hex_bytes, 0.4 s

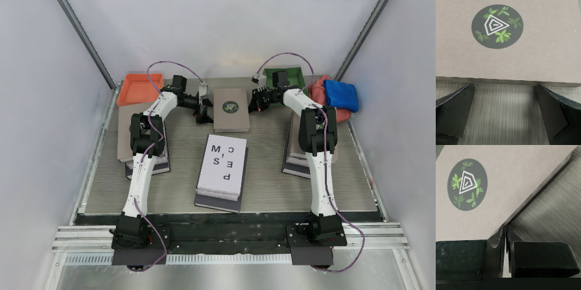R 138 828 676, -72 60 35, 64 37 67, 0. L -44 829 660, 91 41 6, 7 0 -100, 92. Camera 853, -1 87 50, 100 2 0

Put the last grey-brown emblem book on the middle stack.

8718187507678407EDFF48418467947E18207D8025
